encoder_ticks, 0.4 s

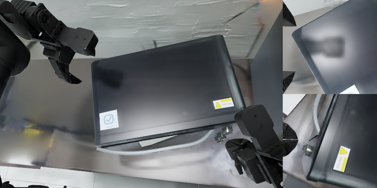R joints 117 -155 -84 -131 -120 16 -80, 240 79 255, 32 31 -90, 56 -82 -8, 0. L joints 101 106 96 -73 2 -21 -82, 438 489 307, -4 -11 -99, -95 32 0, 84. Camera 153 196 883, 33 19 -92, 8 -98 -18
3384,290,1096,556,687,2235,1137,0,3192,3254,3136,1221,2067,1809,1119,84

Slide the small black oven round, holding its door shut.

3450,212,1147,644,762,2136,1150,0,3221,3332,3112,1355,2038,1736,1183,82
